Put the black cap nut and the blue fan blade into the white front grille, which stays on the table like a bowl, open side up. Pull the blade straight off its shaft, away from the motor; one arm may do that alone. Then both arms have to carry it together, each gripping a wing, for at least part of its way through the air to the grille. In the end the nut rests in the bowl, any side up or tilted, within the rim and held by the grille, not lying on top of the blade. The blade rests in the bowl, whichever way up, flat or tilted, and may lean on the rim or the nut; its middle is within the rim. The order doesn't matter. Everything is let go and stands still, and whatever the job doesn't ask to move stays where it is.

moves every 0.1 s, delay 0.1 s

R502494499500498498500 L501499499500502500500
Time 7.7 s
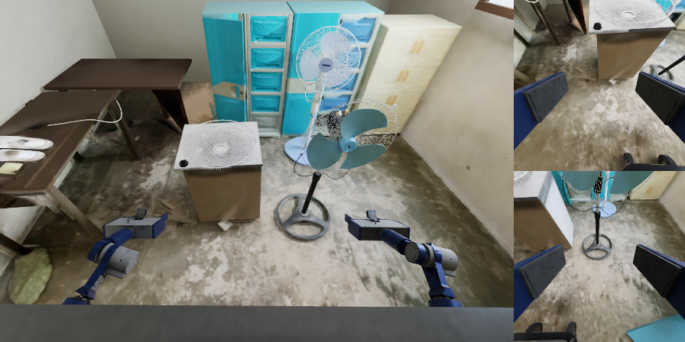C547 R600692366502568573600499498086e600641237 L404691368499567574600501501086e401641238 E500547

R505487500499495495500 L500497498500503501500
R509475500498489490494 L502493497499506501500
R512465498498485486494 L505491496498509501500
R516453498498482483492 L506488495498511501500
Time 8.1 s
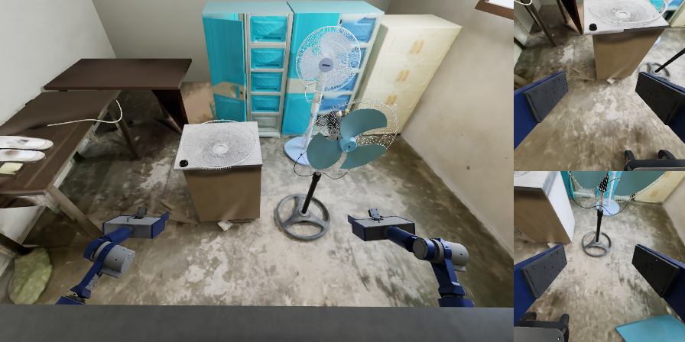C547 R601686364500570571599491509083e607639238 L406689367504568574600501494086e396640239 E500547

R518448497496480481493 L507487495498512501500
R520445498497479480491 L507486495498513502500
R519446498497478480493 L507486495497513502500
R519446497497478479491 L507486495497513502500
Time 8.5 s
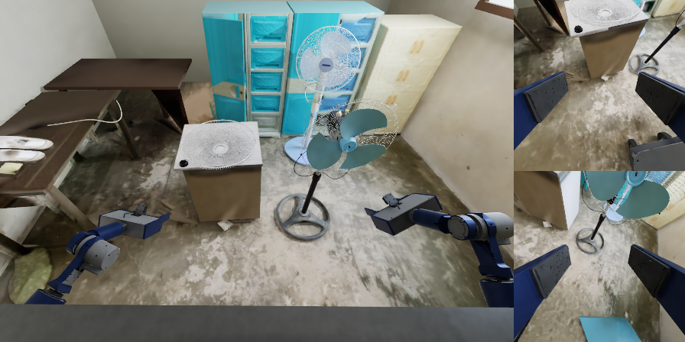C547 R608665362498574567586467539073e628632246 L409684365515570569597502476086e382636241 E500547

R520445497497479479493 L507485495498514501500
R519445497496479480491 L507485494498514501495
R520444498497479480493 L507485494498513502495
R520444498497479480491 L507485495498513502500
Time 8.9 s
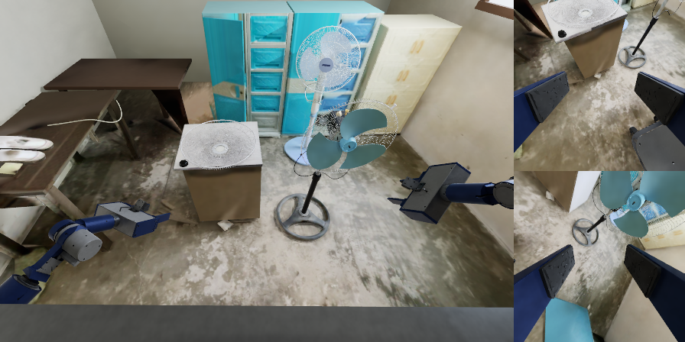C547 R615642361499578562556449565062e646615258 L413678363527573562591502458083e368630247 E500547

R520445497497480480493 L507486495498513501500
R519444497497480480491 L508485495498513501500
R519445497496479480493 L508485495498513501500
R520444497497479481491 L507485496498513501500
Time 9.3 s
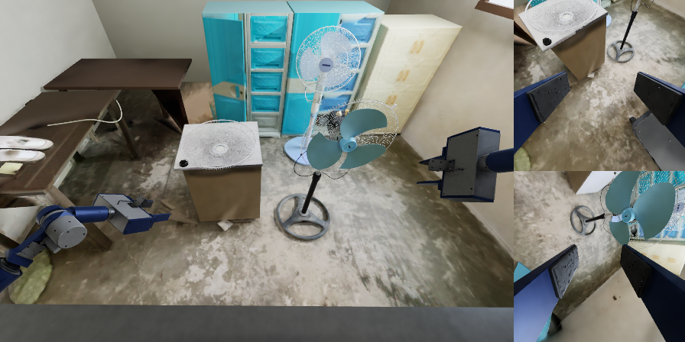C547 R622619359503581558516442580051e657596268 L417672361537576554581502441082e358621254 E500547

R520444497497480481492 L507485495497513501500
R520444497497480481491 L508485495497513502495
R519443497497480481493 L508485495498513502495
R517450497497483483492 L507486496499511501500
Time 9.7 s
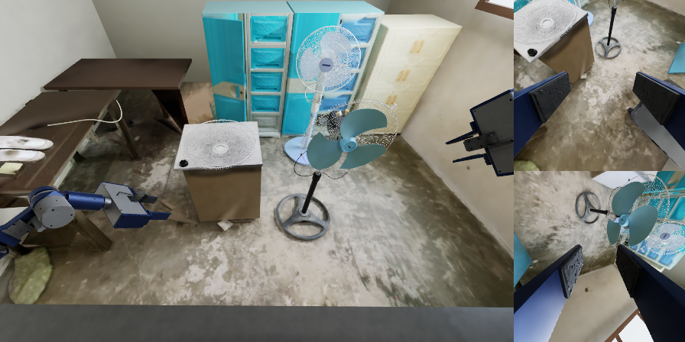C547 R630597358508583555473448581040e660578275 L421665359545578542567501426079e352613263 E500547

R515456497498485485494 L506488497498510500500
R510470498499489490500 L504492498499507500500
R507480499500494494500 L502494499500504501500
R505490499500497497500 L500498498
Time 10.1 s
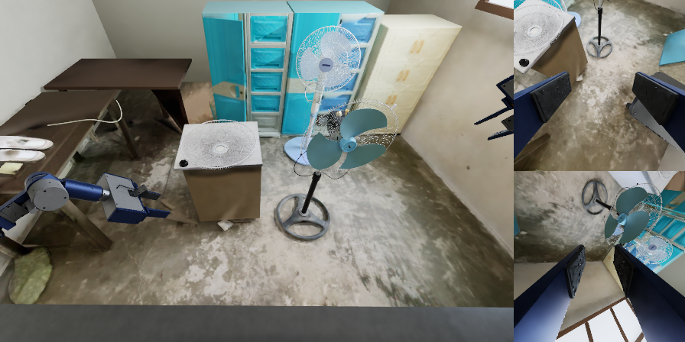C547 R634581357512582555449458575035e659568279 L423661358549579535558500418078e351608268 E500547

R503496500
R502499500
R502500500
R502500500
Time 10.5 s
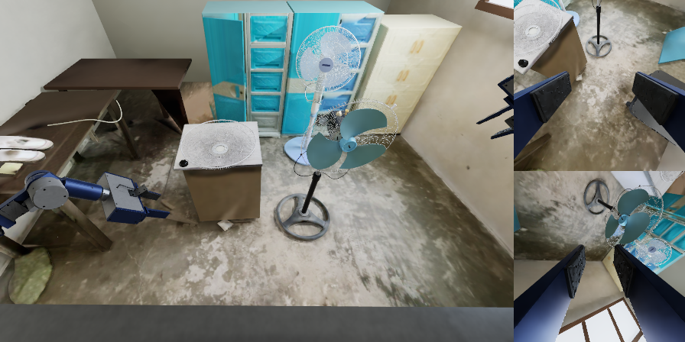C547 R635580357512583555447459574035e659567280 L423661358549580534557500418078e350608269 E500547

R502499499
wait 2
B504503498
B507507497
B511510496
B513512496
B514513495
B515513495
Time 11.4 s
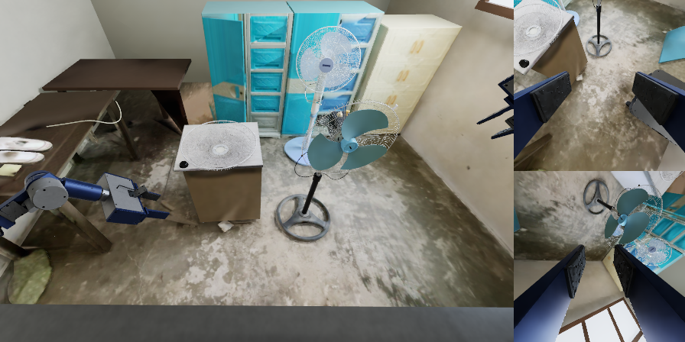C547 R635580357512583555447459574035e659567280 L423661357549580534557500418078e350608269 E500547

B515513495
B515513495
B515513496
B515513496
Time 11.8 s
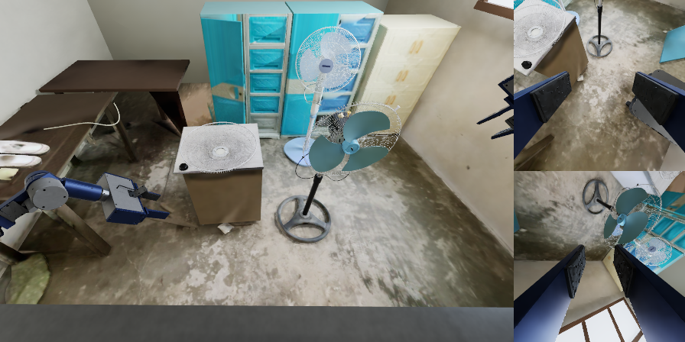C547 R635580357512583555447459574035e659567280 L423661357549580534557500418078e350608268 E500547

B515513495
B514513495
B514513495
B514513495
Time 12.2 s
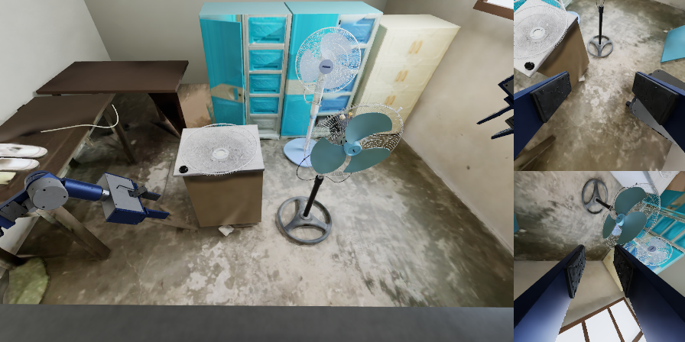C547 R635580357512583555447459574035e659567280 L423661357549580534557500418078e350608268 E500547

B515513495
B515513496
B515513496
B515513495
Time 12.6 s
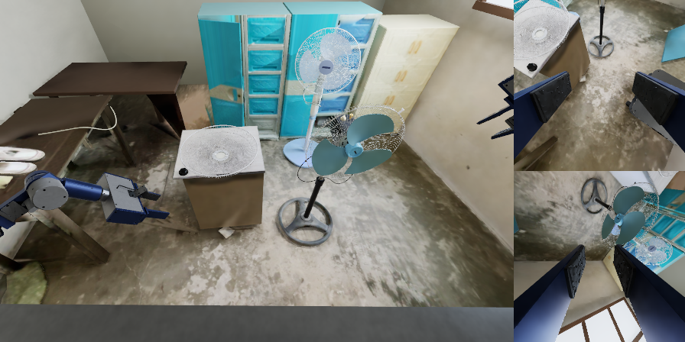C547 R635580357512583555447459574035e659567280 L423661357549580534557500418078e350608268 E500547

B514513495
B514513495
B514513495
B515513496
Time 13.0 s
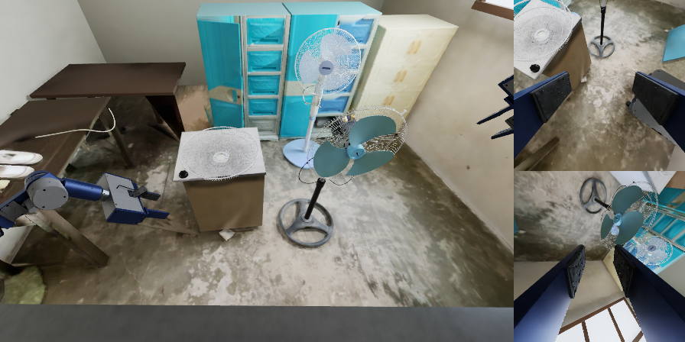C547 R635580357512583555447459574035e659567280 L423661357549580534557500418078e350608268 E500547

B515513496
B515513495
B515513495
B514513495
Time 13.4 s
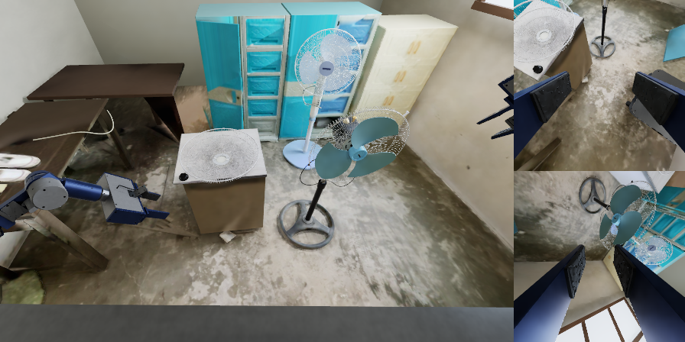C547 R635580357512583555447459574035e659567280 L423661357549580534557500418078e350608268 E500547

B514513495
B514513495
B515513496
B515514496
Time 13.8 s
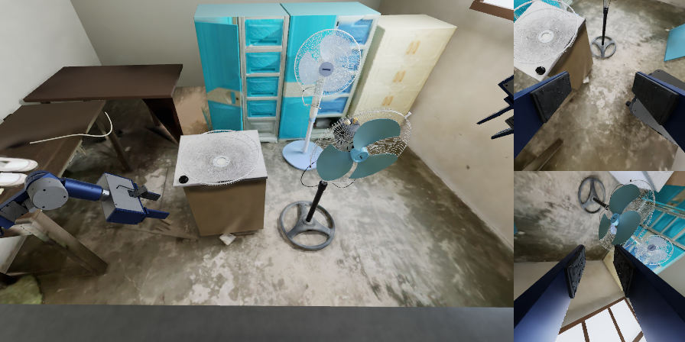C547 R635580357512583555447459574035e659567280 L423661357549580534557500418078e350608268 E500547

B515514495
B515514495
B515513495
B515513495
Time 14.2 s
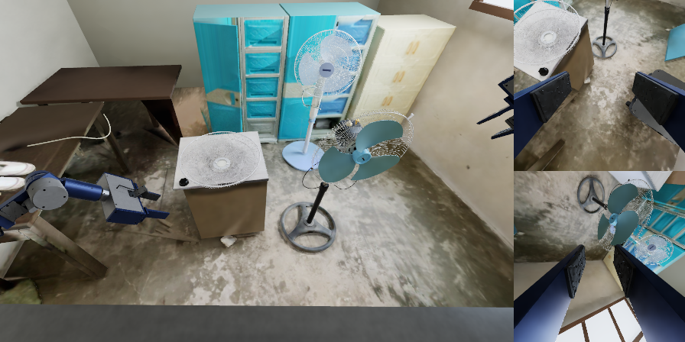C547 R635580357512583555447459574035e659567280 L423661357549580534557500418078e350608268 E500547

B514513495
B514513496
B514513496
B514513495
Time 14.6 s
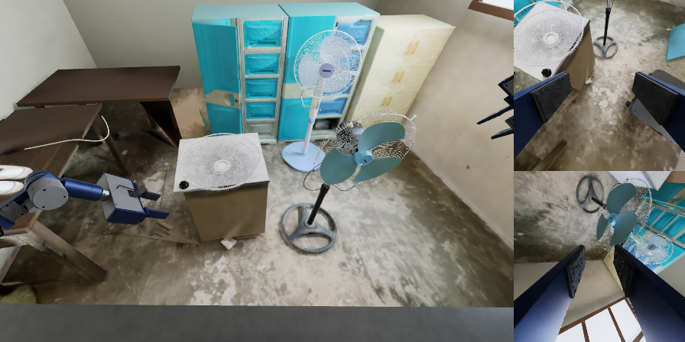C547 R635580357512583555447459574035e659567280 L423661357549580534557500418078e350608269 E500547

B515513495
B515513495
B515513495
B515513495
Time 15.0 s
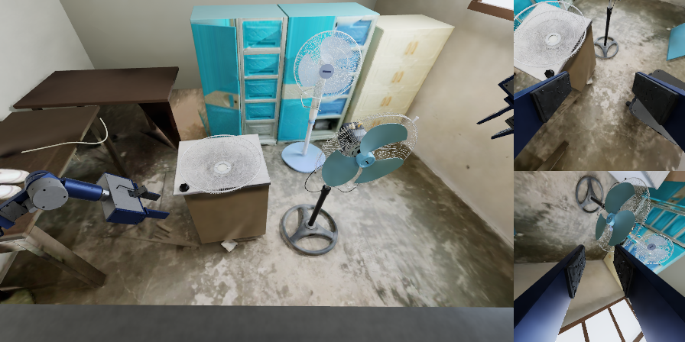C547 R635580357512583555447459574035e659567280 L423661357549580534557500418078e350608268 E500547

B514513495
B514513496
B514513496
B515513496
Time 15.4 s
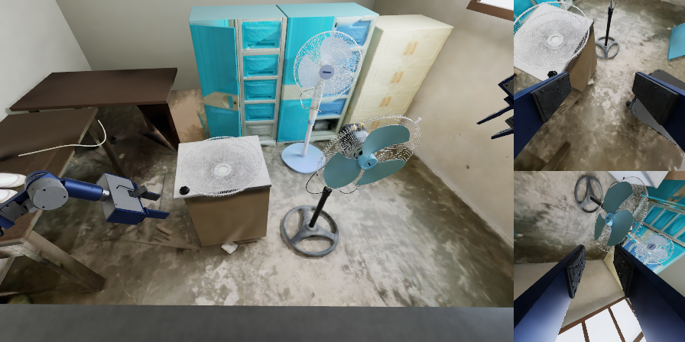C547 R635580357512583555447459574035e659567280 L423661357549580534557500418078e350608269 E500547

B515513495
B515513495
B515513495
B514513495
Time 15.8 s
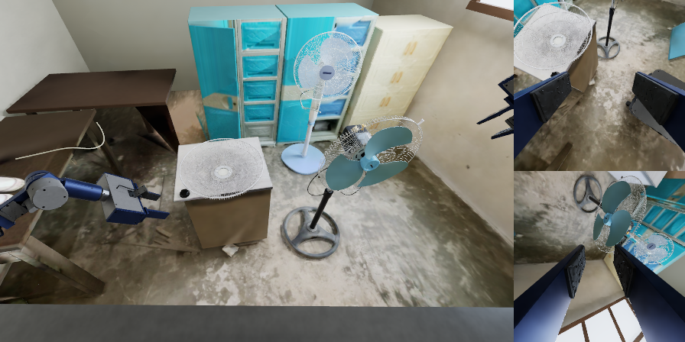C547 R635580357512583555447459574035e659567280 L423661357549580534557500418078e350608268 E500547

B514513495
B514514495
B514514495
B515514495
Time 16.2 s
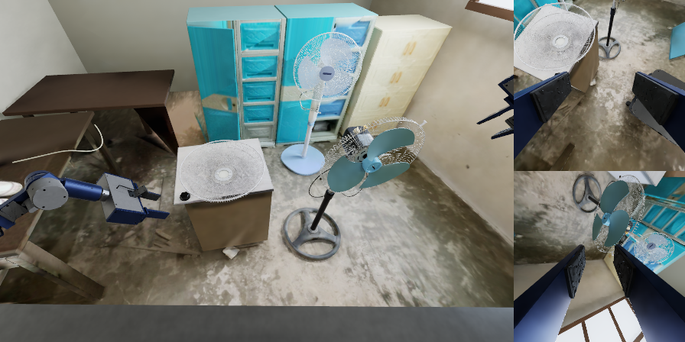C547 R635580357512583555447459574035e659567280 L423661357549580534557500418078e350608268 E500547

B515513496
B515513496
B515513496
B514513495
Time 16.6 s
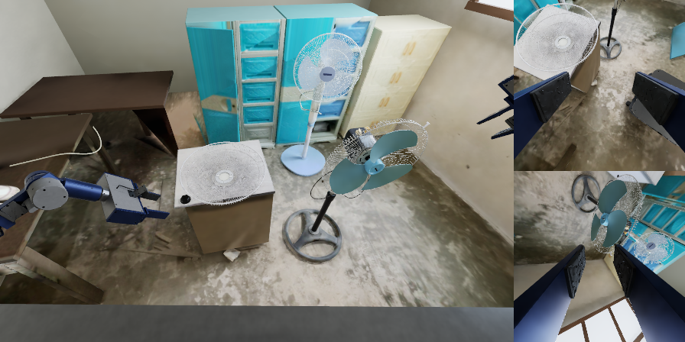C547 R635580357512583555447459574035e659567280 L423661357549580534557500418078e350608268 E500547

B514513495
B514513495
B515513495
B515513495
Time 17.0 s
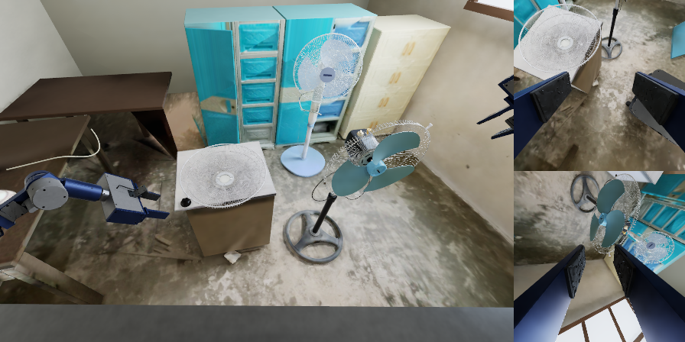C547 R635580357512583555447459574035e659567280 L423661357549580534557500418078e350608268 E500547

B515513495
B515513495
B514513495
B514513496
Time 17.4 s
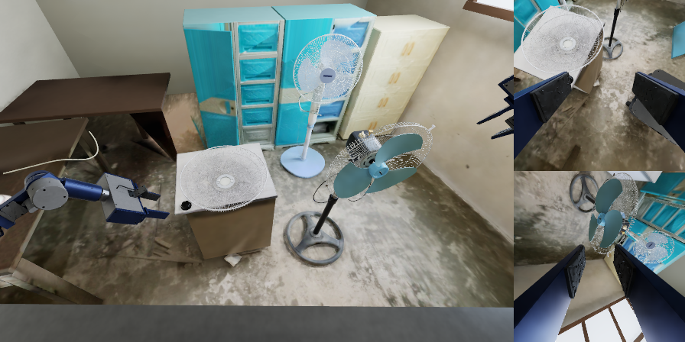C547 R635580357512583555447459574035e659567280 L423661357549580534557500418078e350608268 E500547

B514513496
B514513496
B515514495
B515514495
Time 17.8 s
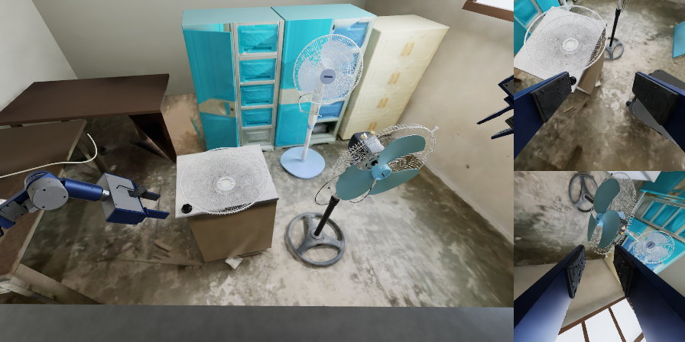C547 R635580357512583555447459574035e659567280 L423661357549580534557500418078e350608269 E500547

B515514495
B515513495
B514513495
B514513495
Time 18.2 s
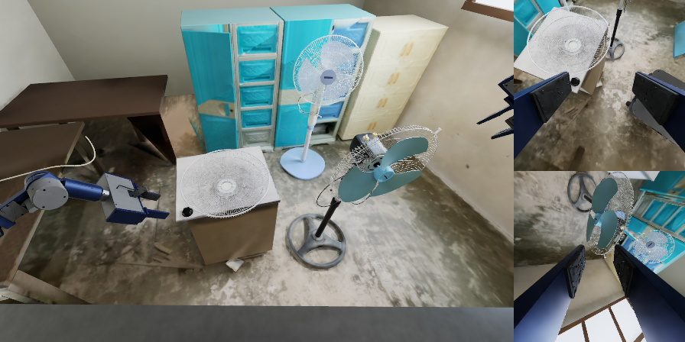C547 R635580357512583555447459574035e659567280 L423661357549580534557500418078e350608268 E500547

B514513496
B514513496
B514513495
B515513495
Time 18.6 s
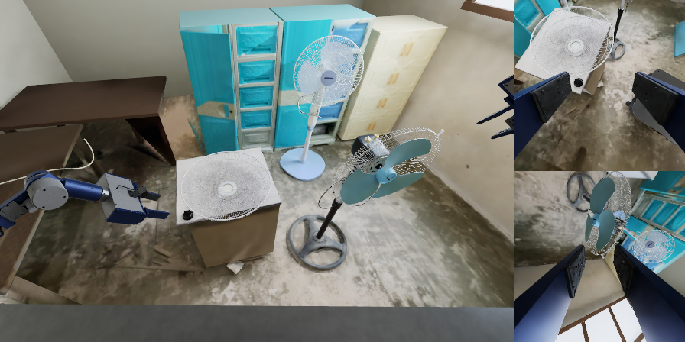C547 R635580357512583555447459574035e659567280 L423661357549580534557500418078e350608269 E500547

B515513495
B515513495
B515513496
B514513496
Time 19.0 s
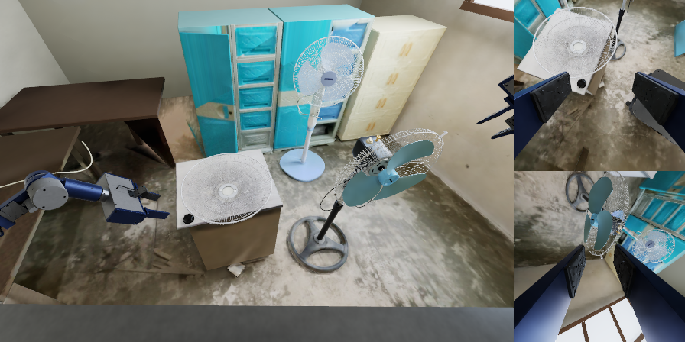C547 R635580357512583555447459574035e659567280 L423661357549580534557500418078e350608268 E500547

B514513495
B514514495
B514514495
B514514495
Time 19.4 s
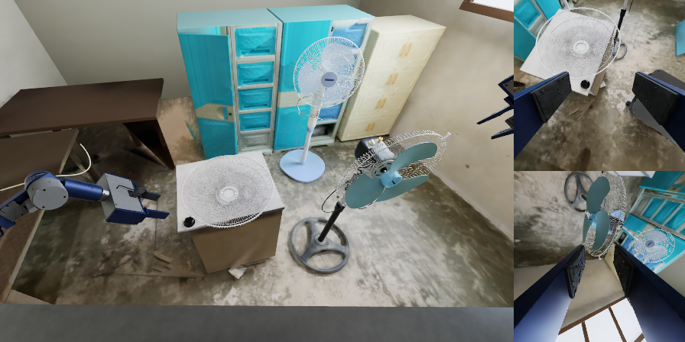C547 R635580357512583555447459574035e659567280 L423661357549580534557500418078e350608268 E500547

B515513496
B515513496
B515513495
B514513495
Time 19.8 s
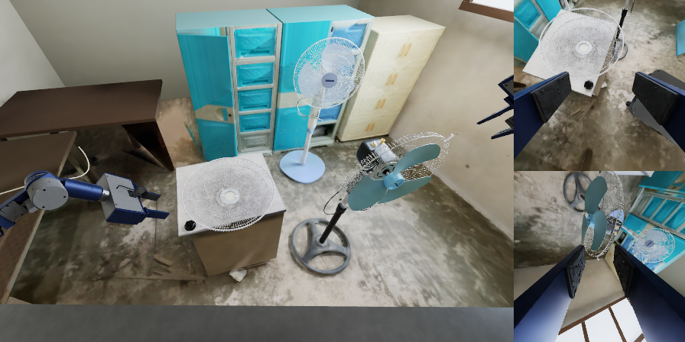C547 R635580357512583555447459574035e659567280 L423661357549580534557500418078e350608268 E500547

B514513495
B514513495
B514513496
B515513496
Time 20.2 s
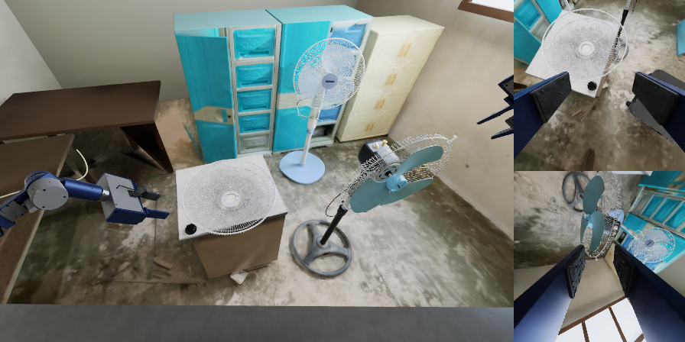C547 R635580357512583555447459574035e659567280 L423661357549580534557500418078e350608268 E500547

B515513495
B515513495
B514514495
B514514495
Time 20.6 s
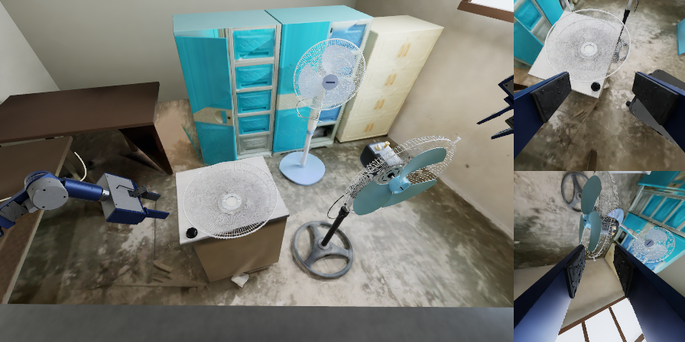C547 R635580357512583555447459574035e659567280 L423661357549580534557500418078e350608268 E500547

B514514495
B514513495
B515513496
B515513496
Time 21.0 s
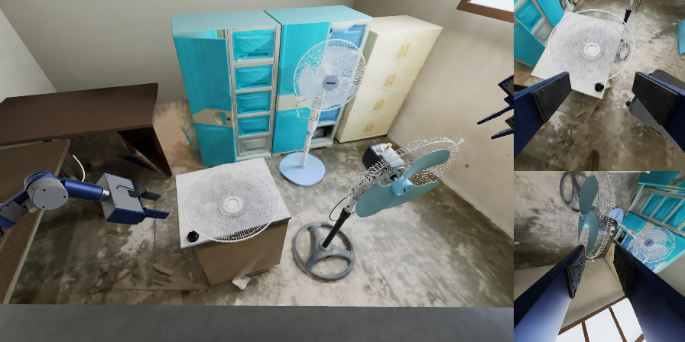C547 R635580357512583555447459574035e659567280 L423661357549580534557500418078e350608268 E500547

B511510497
B507507498
hold
hold
